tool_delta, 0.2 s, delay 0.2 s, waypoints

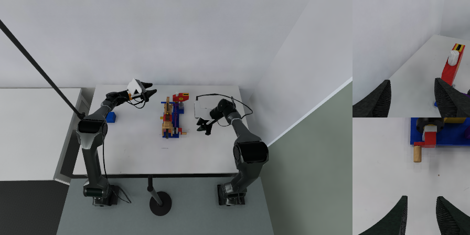R 137 858 437, -44 90 0, 1 0 100, 34. L -123 798 645, 83 23 51, 53 1 -85, 50. Camera 980, 1 87 50, 100 -1 0

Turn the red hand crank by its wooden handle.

R499503499500498499499 L500500500500500499501
